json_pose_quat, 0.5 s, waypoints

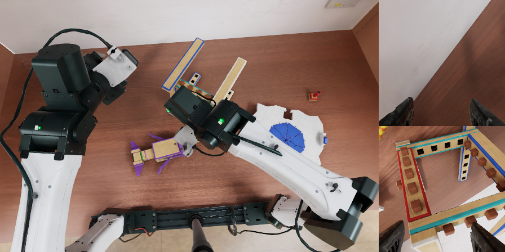R 297 -23 234, 54 -5 -84, 59 74 33, 56. L 386 204 363, 85 -9 -51, -46 -59 -66, 45. Camera 72 31 786, 32 -2 -95, -7 -100 0
{"right": {"position": [0.297, -0.023, 0.234], "rotation": [0.270, 0.351, 0.893, 0.077], "gripper": 0.056}, "left": {"position": [0.386, 0.204, 0.363], "rotation": [0.187, -0.765, 0.414, -0.456], "gripper": 0.045}}

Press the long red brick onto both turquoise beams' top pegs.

{"right": {"position": [0.308, -0.049, 0.180], "rotation": [0.365, 0.271, 0.884, -0.112], "gripper": 0.057}, "left": {"position": [0.392, 0.200, 0.351], "rotation": [0.174, -0.771, 0.417, -0.449], "gripper": 0.046}}
